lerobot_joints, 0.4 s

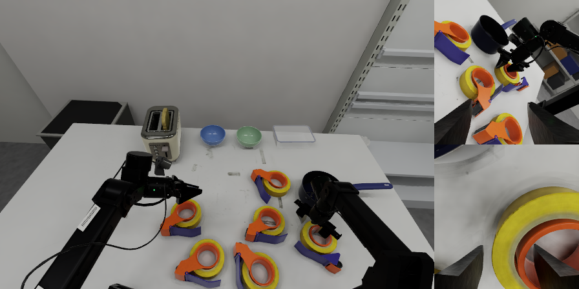R joints 1 93 69 -69 0 50, 269 -305 33, 0 1 -100, -75 -66 0, 47. L joints -12 69 72 -41 57 -8, 264 104 266, 22 -91 -35, -62 -41 67, 50. Camera -65 38 802, 70 2 -72, 4 -100 2
{"right_j1.pos": 1.0, "right_j2.pos": 93.0, "right_j3.pos": 69.4, "right_j4.pos": -68.7, "right_j5.pos": -0.2, "right_j6.pos": 50.2, "right_grip.pos": 54, "left_j1.pos": -11.8, "left_j2.pos": 69.2, "left_j3.pos": 72.1, "left_j4.pos": -41.5, "left_j5.pos": 57.2, "left_j6.pos": -7.8, "left_grip.pos": 57}

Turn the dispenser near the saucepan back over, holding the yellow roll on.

{"right_j1.pos": 1.0, "right_j2.pos": 93.0, "right_j3.pos": 69.0, "right_j4.pos": -68.0, "right_j5.pos": -0.2, "right_j6.pos": 50.3, "right_grip.pos": 0, "left_j1.pos": -11.8, "left_j2.pos": 69.2, "left_j3.pos": 72.1, "left_j4.pos": -41.5, "left_j5.pos": 57.2, "left_j6.pos": -7.8, "left_grip.pos": 56}
